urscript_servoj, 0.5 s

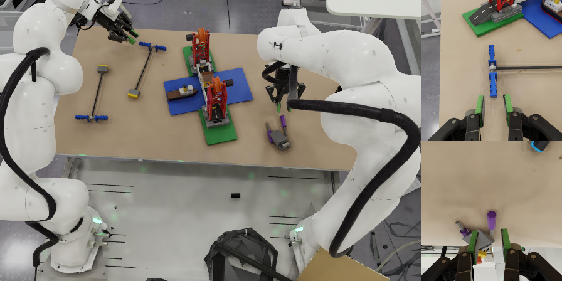R joints 36 11 -23 -120 7 100 5, 412 -290 53, -49 -8 -87, 16 -99 0, 30. L joints 2 52 7 -63 -52 91 122, 716 293 49, -16 -75 -64, -98 21 0, 27. Camera -224 -27 1051, 44 0 -90, 4 -100 2
servoj([0.6330, 0.1908, -0.3945, -2.0867, 0.1142, 1.7532, 0.0910]) # right
rq_move(162) # right
servoj([0.0433, 0.9095, 0.1142, -1.0960, -0.9009, 1.5960, 2.1206]) # left
rq_move(172) # left

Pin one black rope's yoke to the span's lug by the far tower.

servoj([0.6290, 0.2015, -0.3988, -2.1389, 0.1349, 1.8059, 0.1002]) # right
rq_move(163) # right
servoj([0.0162, 0.9000, 0.1051, -1.1500, -0.9078, 1.6517, 2.1366]) # left
